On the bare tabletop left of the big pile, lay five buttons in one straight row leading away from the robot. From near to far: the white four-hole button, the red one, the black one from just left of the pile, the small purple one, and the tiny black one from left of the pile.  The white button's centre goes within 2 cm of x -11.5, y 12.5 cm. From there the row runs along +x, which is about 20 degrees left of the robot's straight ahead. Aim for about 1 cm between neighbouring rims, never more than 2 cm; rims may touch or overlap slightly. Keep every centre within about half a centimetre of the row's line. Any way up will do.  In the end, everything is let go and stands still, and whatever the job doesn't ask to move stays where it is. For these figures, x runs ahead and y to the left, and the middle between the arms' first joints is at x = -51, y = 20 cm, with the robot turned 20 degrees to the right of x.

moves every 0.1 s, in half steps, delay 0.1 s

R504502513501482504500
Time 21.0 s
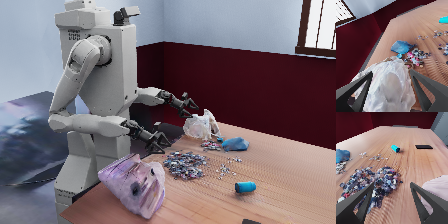C520 R500688625587539469466500406089e353673684 L544681739588535466455532416089e400671808

R509500527504466509500
R513500536501454516500
R515500540499452518500
R524500555498446523492
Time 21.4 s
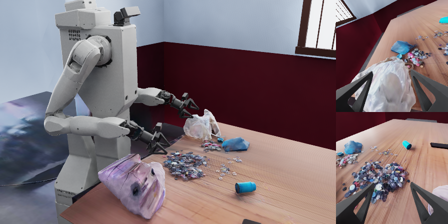C520 R501691632587548494492502400089e351672669 L544681739588535466455532416089e400671808

R526504568497442527492
R529506572491436532487e555490321
R529512574488432535493e581480305
R532518578481426540487e612468287
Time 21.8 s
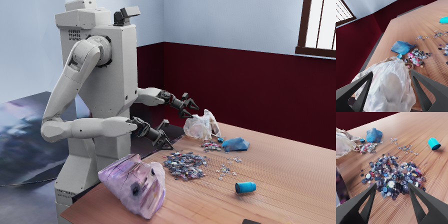C520 R504692644578559519521502402075e355672648 L544681739588535466455532416089e400671808

R533522583476418545492e647454279
R533528583468412546487e682440277
R532536586460406550493e719426282
R528546588451398554488e749410289
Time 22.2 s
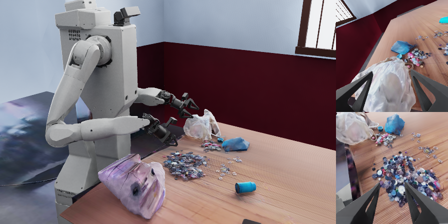C520 R508694656561570537549503413059e368670628 L544681739588535466455532416089e400671808

R526554589441390557492e781396301
R523564581429384559495e804382316
R519570574419376559500e826370332
R513578559409372559500e831362350
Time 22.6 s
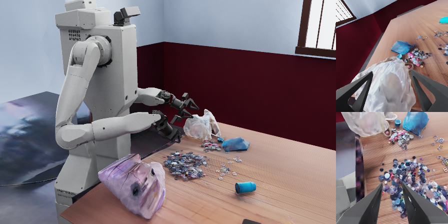C520 R512696668546577544568502427048e383667617 L544681739588535466455532416089e400671808

R508582545398368557500e838354367
R505588528404382552500e805368389
R500592514409394547500e774384408
R500592498414406544500e741396427
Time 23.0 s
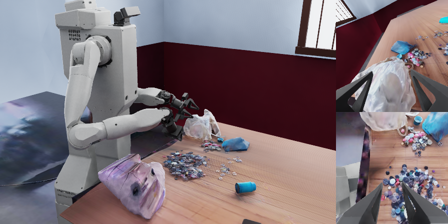C520 R513699678530584546583500444048e398664610 L544681739588535466455532416089e400671808

R500588486422420538500e709410442
R502578475428432531500e677422454
R505566469437444525500e647436468
R508548466449458519500e615448475
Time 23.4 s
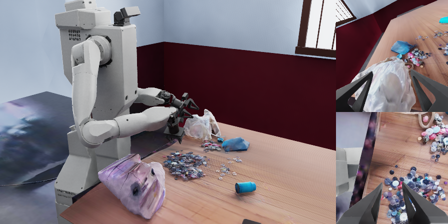C520 R512706681512593535593501463048e412659606 L544681739588535466455532416089e400671808

R513530469462470513500e588460482
R516512477475482507500e559472489
R520496486490494500500
R516490497
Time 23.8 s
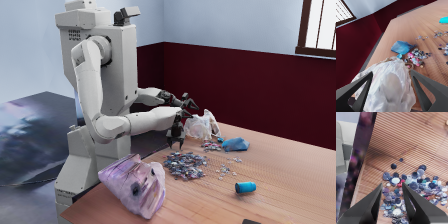C520 R512712677500598518598504478048e425654603 L544681739588535466455532416089e400671808

R501496504
R499498504
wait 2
R500498502502480498500
R500496498502462498500
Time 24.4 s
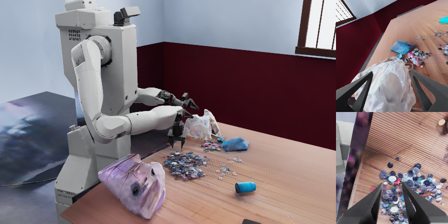C520 R513711677501598518598502480048e426653603 L544681739588535466455532416089e400671808

R499494494502450498495
R507488484501448496495
R511488480501444496488
R507490481502440498491
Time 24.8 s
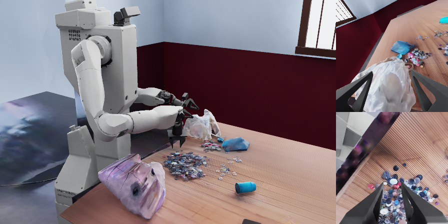C520 R512711678496598520599501516041e429650600 L544681739588535466455532416089e400671808

R503494483502440498495
R505494483504440497500
R505496485502442498500
R505498485502446500500
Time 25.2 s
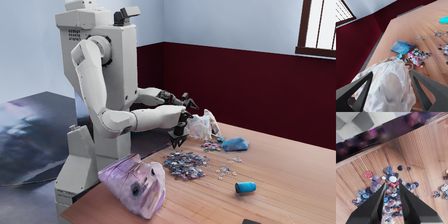C520 R512710676489597519582498557033e433645598 L544681739588535466455532416089e400671808

R505500491502450500500
R505502495502454498500
R507510505502474498500
R504516513500492500500
